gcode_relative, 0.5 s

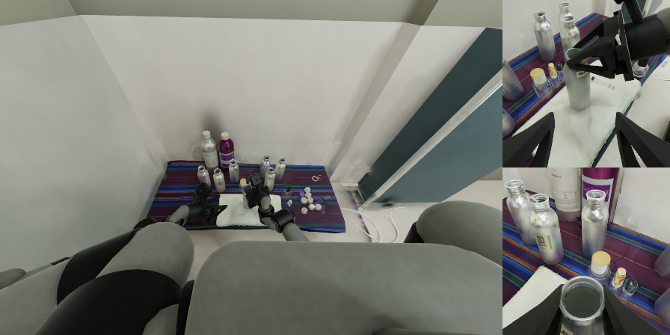R 493 71 161, 78 49 -38, 53 -85 0, 31. L 388 176 212, 57 -72 -40, -79 -61 -1, 52. Base. Camera 63 65 763, 68 -1 -73, 1 -100 2

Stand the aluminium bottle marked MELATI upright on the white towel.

T1 G91 G1 X0.8 Y-0.2 Z-10.8 A0.2 B-0.3 C-0.2 S18.5
T2 G91 G1 X0.0 Y0.0 Z0.0 A0.0 B0.0 C0.0 S53.1
